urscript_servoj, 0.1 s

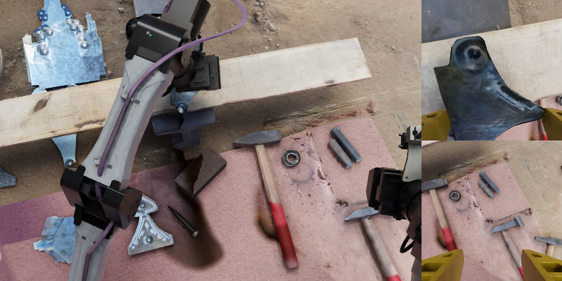R joints -13 75 94 -80 -6 -12, 275 -276 299, 49 -1 -87, 0 -100 1, 47. L joints -18 137 152 -93 3 -27, 457 75 188, 19 -12 -98, 15 -98 14, 73. Camera 63 -9 1063, 31 3 -95, 11 -99 0
servoj([-0.2354, 1.3169, 1.6450, -1.4027, -0.1036, -0.2008]) # right
rq_move(127) # right
servoj([-0.3115, 2.3858, 2.6601, -1.6290, 0.0572, -0.4732]) # left
rq_move(57) # left

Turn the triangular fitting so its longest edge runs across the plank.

rq_move(125) # right
servoj([-0.3121, 2.4072, 2.7094, -1.6363, 0.0804, -0.6528]) # left
rq_move(67) # left
